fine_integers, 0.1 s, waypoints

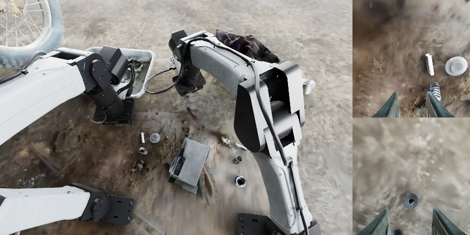R 426 26 43, 13 8 -99, 50 -87 -1, 41. L 246 209 110, 0 0 -100, 12 -99 0, 28. Camera 52 -2 562, 44 10 -89, 11 -99 -5
42633,2562,4298,-29827,-7957,-2348,4060,24576,20932,10960,-31348,-1881,23,2775

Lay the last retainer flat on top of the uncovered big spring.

42765,2552,4282,-29841,-8005,-2489,3966,24545,20945,10943,-31357,-1854,-19,2834
